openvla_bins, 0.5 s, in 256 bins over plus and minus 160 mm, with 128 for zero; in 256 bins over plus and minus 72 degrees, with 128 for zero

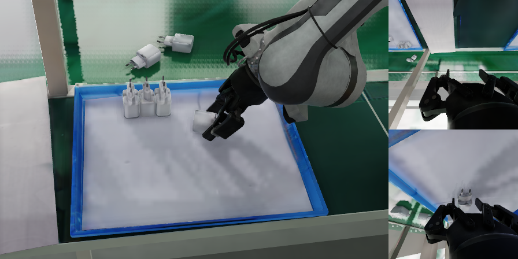R 31 -10 964, -55 54 63, -12 70 -71, 65. L -518 -193 549, -14 24 96, -98 6 -16, 88. Camera 706, 8 -69 -72

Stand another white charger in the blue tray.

128 128 127 128 128 129 186 128 128 128 128 128 128 255
